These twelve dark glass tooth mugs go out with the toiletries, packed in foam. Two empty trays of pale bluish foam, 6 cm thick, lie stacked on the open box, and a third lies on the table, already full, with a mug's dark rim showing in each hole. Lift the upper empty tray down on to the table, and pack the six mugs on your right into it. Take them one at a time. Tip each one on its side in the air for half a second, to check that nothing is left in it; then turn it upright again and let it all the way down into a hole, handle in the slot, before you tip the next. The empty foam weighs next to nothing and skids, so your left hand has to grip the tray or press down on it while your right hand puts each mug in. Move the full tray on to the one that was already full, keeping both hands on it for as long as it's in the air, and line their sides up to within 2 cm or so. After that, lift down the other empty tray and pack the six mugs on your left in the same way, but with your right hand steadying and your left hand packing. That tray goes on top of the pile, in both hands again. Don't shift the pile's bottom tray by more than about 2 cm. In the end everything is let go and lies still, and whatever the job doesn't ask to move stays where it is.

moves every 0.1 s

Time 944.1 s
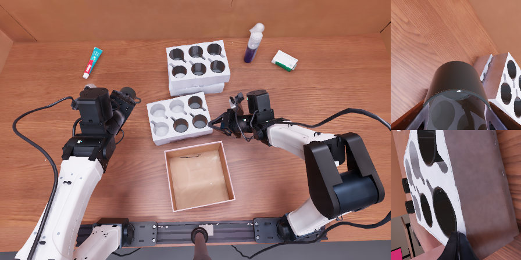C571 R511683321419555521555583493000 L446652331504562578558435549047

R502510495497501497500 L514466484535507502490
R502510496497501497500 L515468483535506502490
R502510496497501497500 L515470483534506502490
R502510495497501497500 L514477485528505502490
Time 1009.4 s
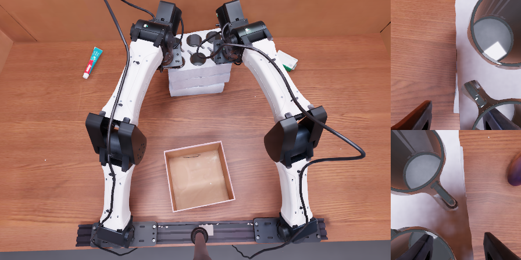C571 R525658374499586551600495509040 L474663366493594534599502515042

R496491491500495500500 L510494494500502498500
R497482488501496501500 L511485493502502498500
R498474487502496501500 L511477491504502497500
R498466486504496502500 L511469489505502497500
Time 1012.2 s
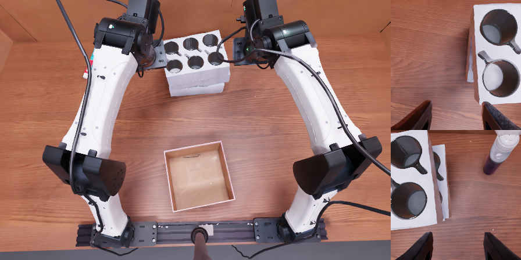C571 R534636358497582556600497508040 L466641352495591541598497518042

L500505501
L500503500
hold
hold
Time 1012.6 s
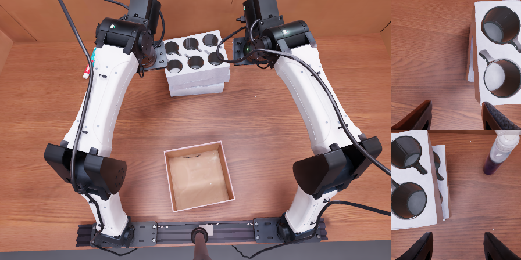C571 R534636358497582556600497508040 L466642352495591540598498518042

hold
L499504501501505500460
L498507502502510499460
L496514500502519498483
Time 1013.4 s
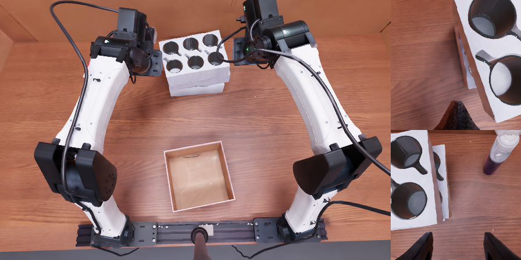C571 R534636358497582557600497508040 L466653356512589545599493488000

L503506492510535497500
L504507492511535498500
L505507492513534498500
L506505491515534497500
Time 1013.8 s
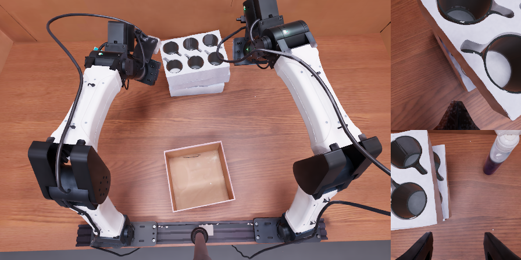C571 R534636358497582557600497508040 L467660356529584546590493457000

L506503490516534497500
L505500491515529497500
L505497491514525498500
L504494492510517498500
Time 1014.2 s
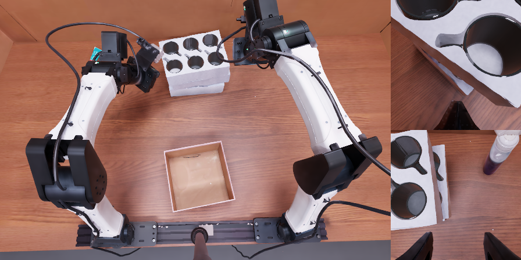C571 R534636358497582557600497508040 L468663356543578546576497435000

L502493492507511499500
L499492494505506499500
L497492494504504499500
L497492495503503499500
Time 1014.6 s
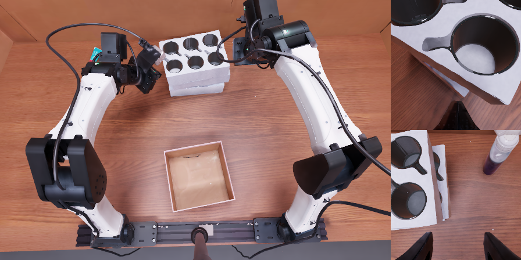C571 R534636358497582557600497508040 L469663355546576545572499430000

L496493495503502499500
L497492496
L499492497
L500494499
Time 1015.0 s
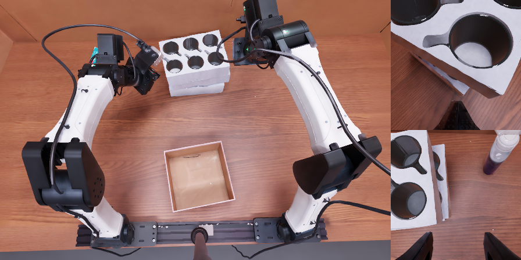C571 R534637359497583556600497508040 L468662354547575546571500429000

L500497499
hold
L499502500
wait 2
L505502502
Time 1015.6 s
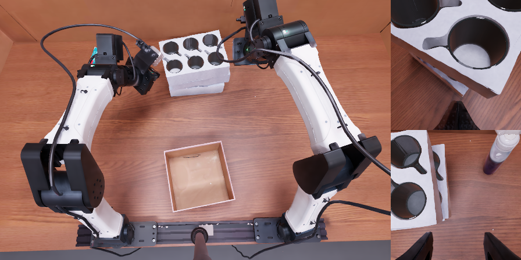C571 R534637359497583556600497508040 L468661354548574547570500429000

L510504503
L514506503
L516509503
L516510502497499500500
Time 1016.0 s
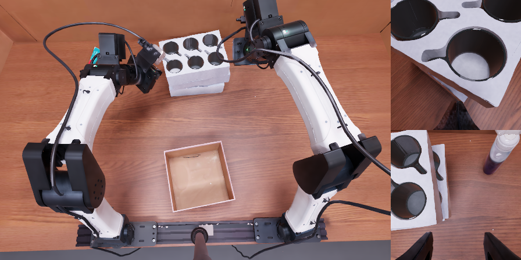C571 R534637359497583556600497508041 L471660355548573549570501428000

L513511503496499500500
L508511505496498501500
L507511508496498501500
L507511511497498501500
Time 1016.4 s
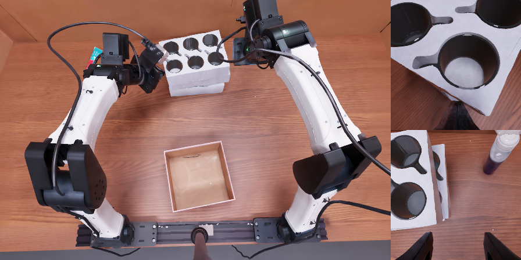C571 R534637359497583556600497508041 L473660355549573548570500429000

L506510513497498501500
L506510514497499502500
L506508515498499502500
L507509516
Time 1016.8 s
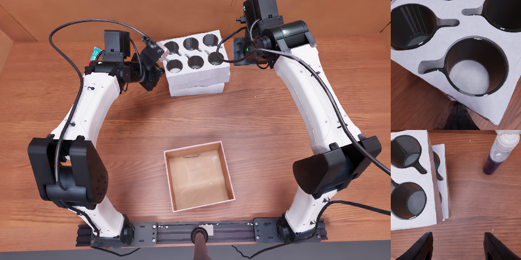C571 R534637359497583556600497508041 L472660358548573548571500429000

L509509515
L509510513
L509510510
L509510508
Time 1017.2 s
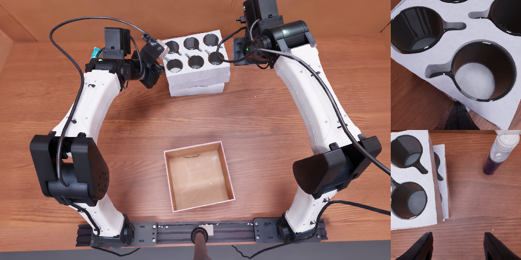C571 R534637359497583556600497508041 L472660359547573549571501430000

L509510507
L509510507
L509510504
L509509501
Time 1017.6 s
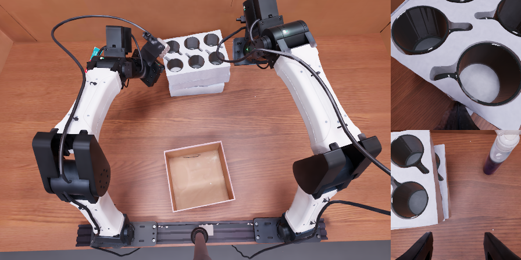C571 R534637359497583556600497508041 L472661361546574549572501430000

L509508500
L508507500
L507506499
L507505498
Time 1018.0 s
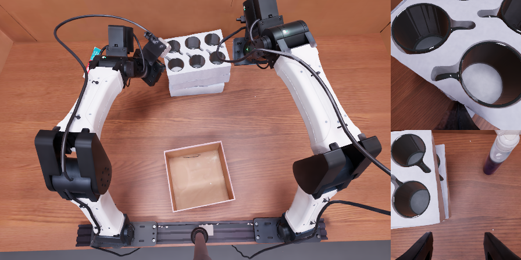C571 R534637359497583556600497508041 L473662362545575549572501431000

L506504497
L506504497
L506504497
L506504497
L505504497
L506504497
L506504497
L505504497
L506504497
L506504497
L506504501
L507504504
L507504507
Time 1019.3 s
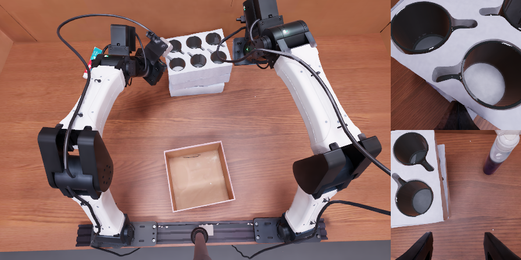C571 R534637359497583556600497508041 L474663363546575548572501430000

L505501508
L503500504
L502499501
L501498499
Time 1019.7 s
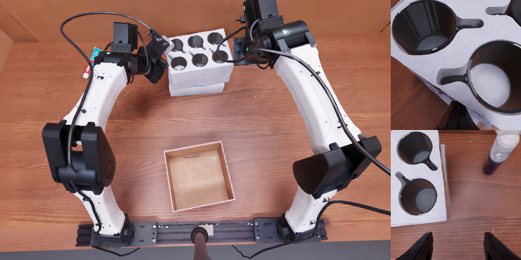C571 R534637359497583556600497508041 L475663365546575548572501430000

L501498499
L501498499
L501498499
L494498498
L487498496
L481497494
L475497493
L469488487
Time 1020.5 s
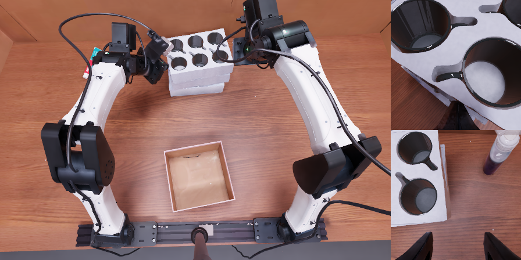C571 R534637359497583556600497508041 L475663363549575545569497428000

L464480481
L459471477502497502500
L459458476506497502500
L467459484508497502500
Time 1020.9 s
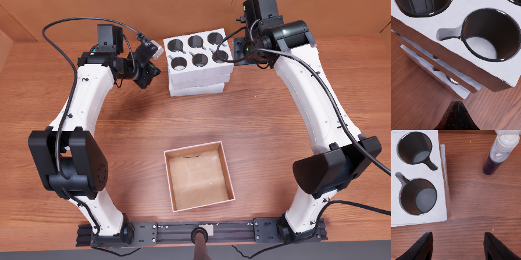C571 R534637359497583556600497508041 L469662357550577540569493428000

L475469490508498503500
L481483493505498503500
L481489494503497503500
L481489495503497503500
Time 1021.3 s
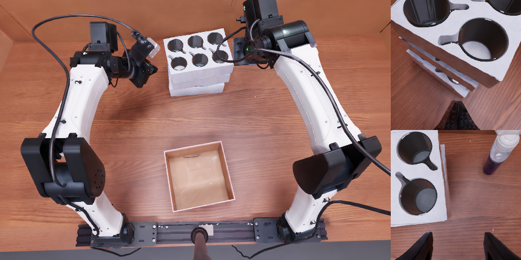C571 R534637359497583556600497508041 L467657356551575543568495427000

L481489495504496503500
L483489496504497503500
L489489499504498503500
L494494501502498502500
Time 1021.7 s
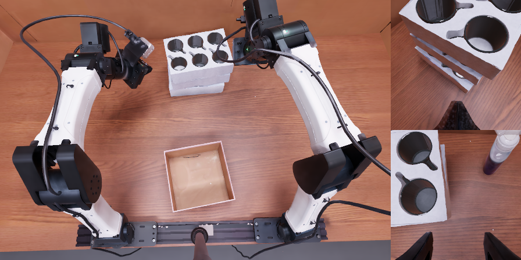C571 R534637359497583556600497508041 L463654355549574546570498428000

L496500501
L497502501
L498502501
hold
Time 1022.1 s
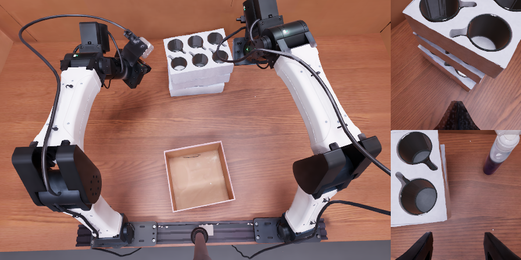C571 R534637359497583556600497508041 L463654355548575546570499429000

hold
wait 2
L500501500500500500540
L500500500500500500540
L500500500500500500532
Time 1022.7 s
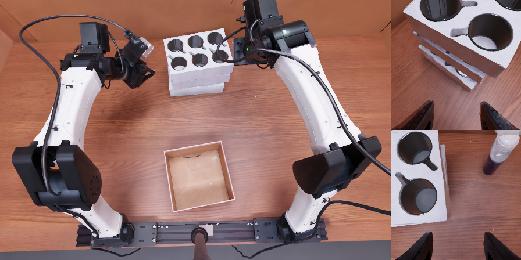C571 R534637359497583556600497508041 L462654355548575547570499429042

L500500500500500500511
L500500500500500500505
hold
hold
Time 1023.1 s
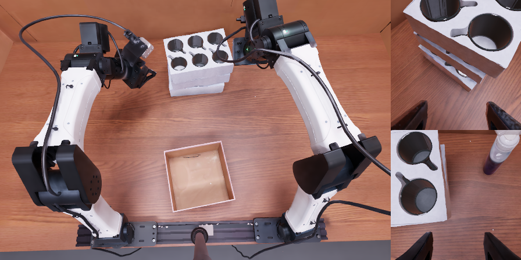C571 R534637359497583556600497508041 L462654355548575547570499429049

hold
hold
hold
hold
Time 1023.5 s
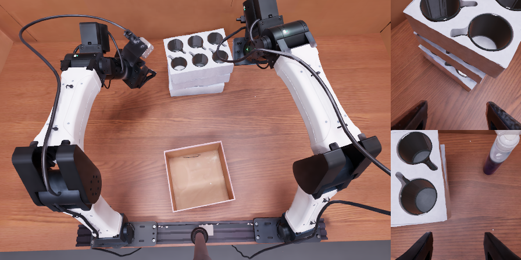C571 R534637359497583556600497508041 L462654355548575547570499429049

hold
hold
hold
hold
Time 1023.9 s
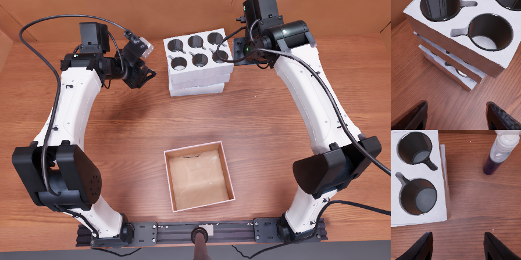C571 R534637359497583556600497508041 L462654355548575547570499429049

hold
hold
hold
hold
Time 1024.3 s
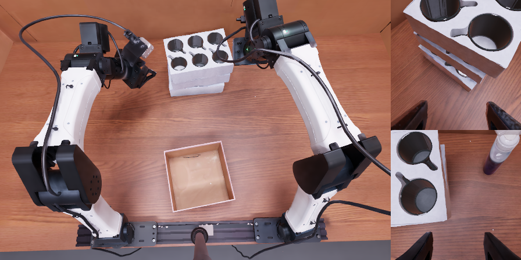C571 R534637359497583556600497508041 L462654355548575547570499429049

done
